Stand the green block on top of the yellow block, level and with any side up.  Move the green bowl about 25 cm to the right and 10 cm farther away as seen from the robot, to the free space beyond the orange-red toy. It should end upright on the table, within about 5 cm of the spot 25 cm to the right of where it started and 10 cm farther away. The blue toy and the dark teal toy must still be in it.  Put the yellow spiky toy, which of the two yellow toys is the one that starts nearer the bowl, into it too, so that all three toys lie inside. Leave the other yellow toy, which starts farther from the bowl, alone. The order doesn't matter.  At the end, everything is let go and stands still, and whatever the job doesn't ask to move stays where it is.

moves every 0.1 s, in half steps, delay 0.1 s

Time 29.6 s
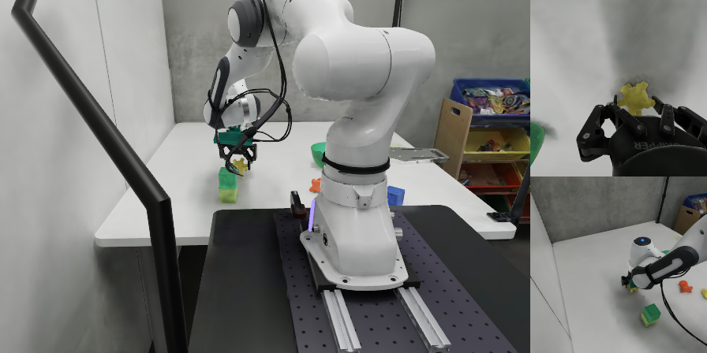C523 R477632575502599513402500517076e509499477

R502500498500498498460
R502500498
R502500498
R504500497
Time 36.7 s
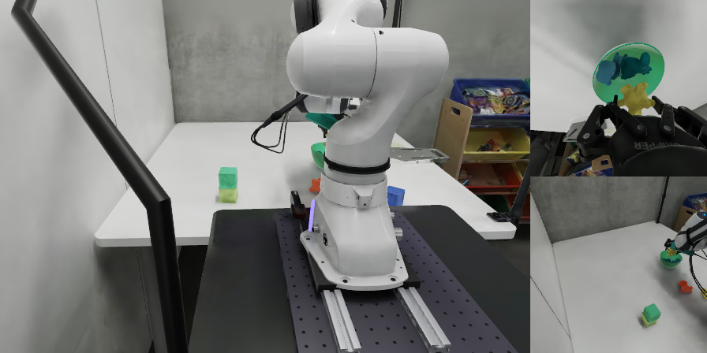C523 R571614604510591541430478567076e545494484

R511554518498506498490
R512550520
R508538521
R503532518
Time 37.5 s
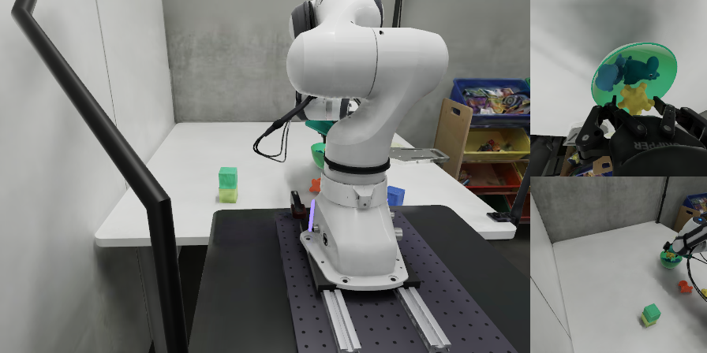C523 R571622604512591539430480569085e545500485

R497490507
R493468497
R491430485
R489400470
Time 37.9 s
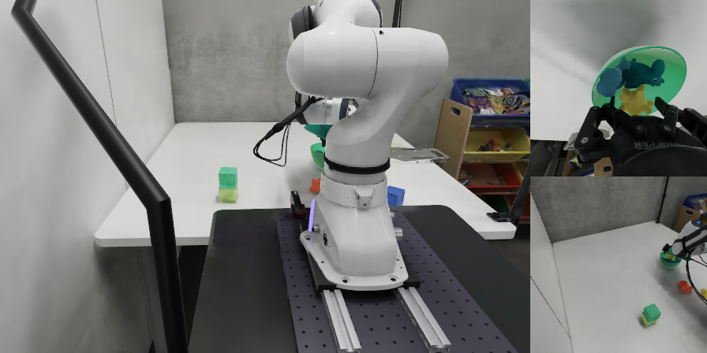C523 R571624604512592538431480569088e544502486

R486372454
R483354440
R485368436
R487388435
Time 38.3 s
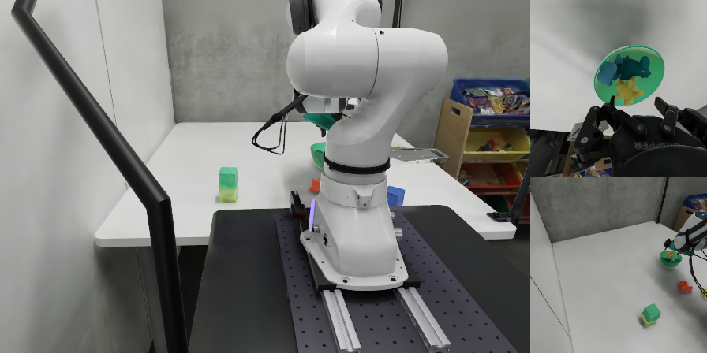C523 R569612602512591539431479569088e543492483

R490424445
R494450456
R498468468
R500474476
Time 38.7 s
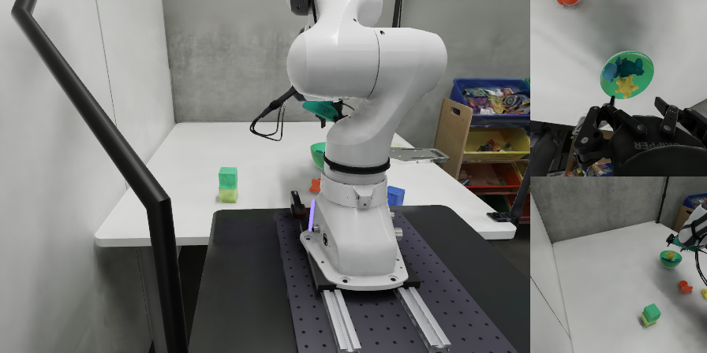C523 R568603597512592539432479570088e541481479

R501474484
R500476486
R500482488
R500492490
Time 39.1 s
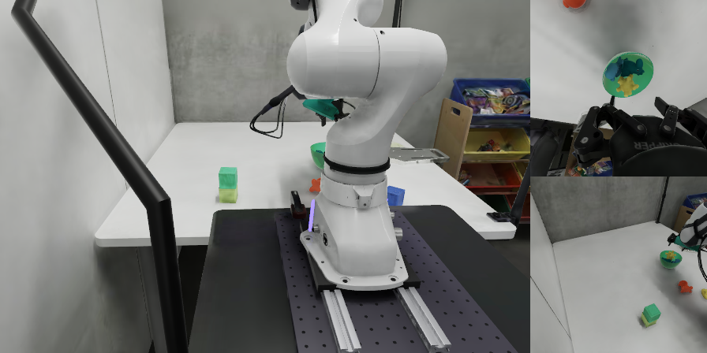C523 R568600595512591539431479569088e541478478

R501500496
R502504500
R501504504
R501504506
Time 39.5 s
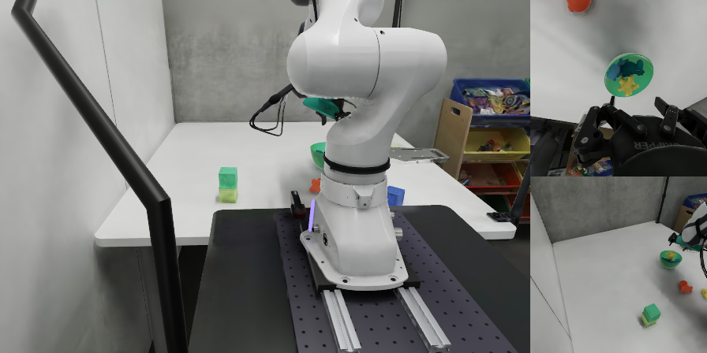C523 R568599594512591539431480569088e541477477

R501502506
R501502506
R501502506
R501502506
R501502506
R501502506
R501504506
R501502506
R501502506
R501504506
R501504504
hold
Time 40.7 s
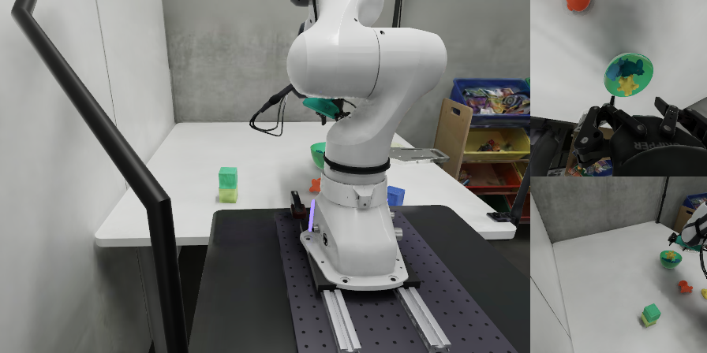C523 R568599594512591539431480569088e541477477

hold
hold
hold
hold
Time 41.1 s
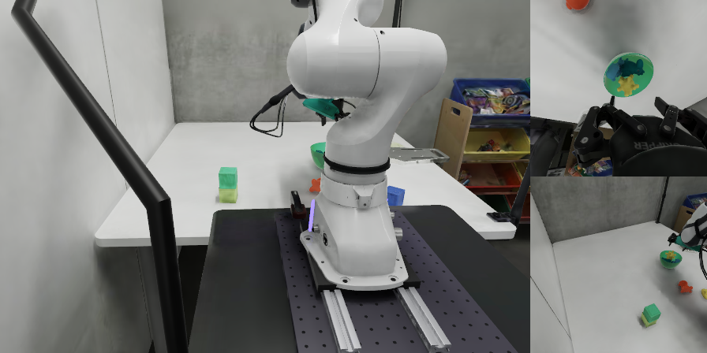C523 R568600595512591539431480569088e541477477

hold
hold
hold
hold
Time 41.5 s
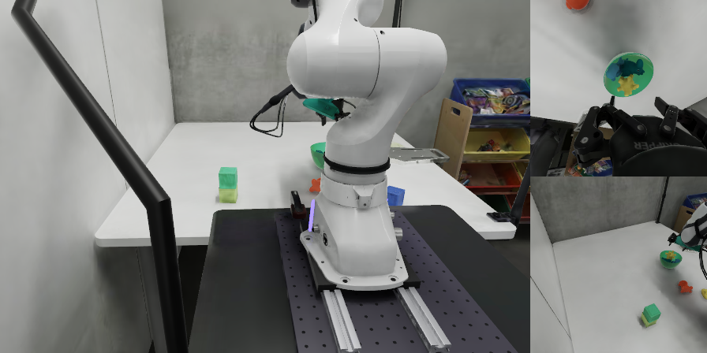C523 R568600595512591539431480569088e541477477

hold
hold
hold
hold
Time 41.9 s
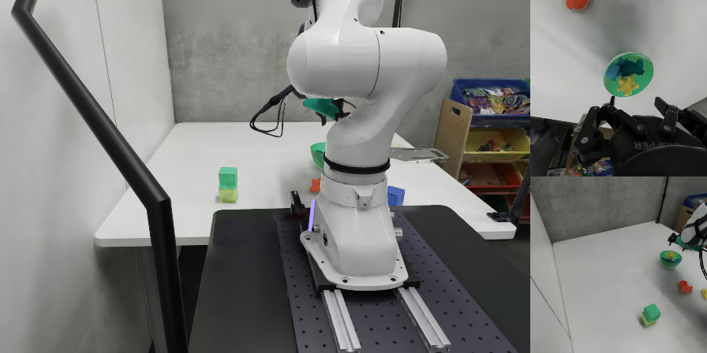C523 R568600595512591539431480569088e541477477

hold
hold
hold
hold
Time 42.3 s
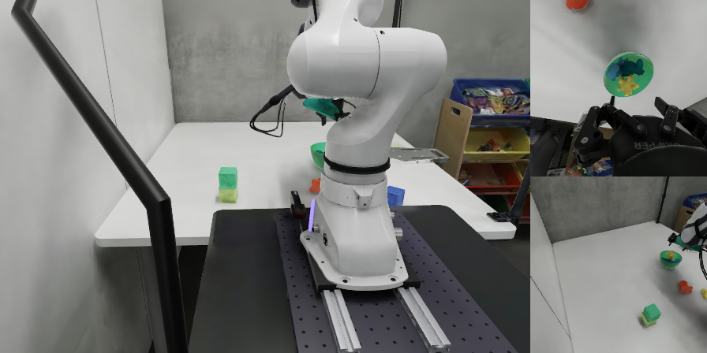C523 R568600595512591539431480569088e541477477

done
